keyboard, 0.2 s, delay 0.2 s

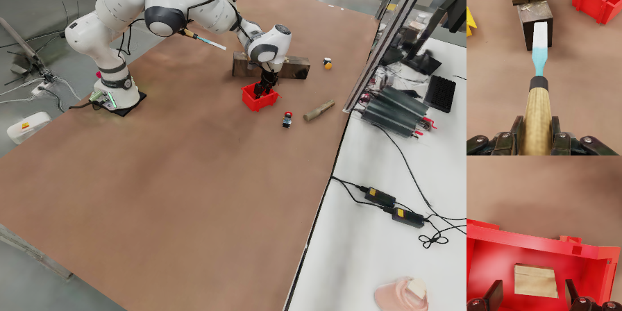R 200 834 1008, -7 100 7, 72 1 69, 68. L -203 673 1278, 58 80 -13, -21 -1 -98, 32. Camera 870, 5 80 60, 100 -6 0

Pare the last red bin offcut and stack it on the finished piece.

R> f3 L> x32
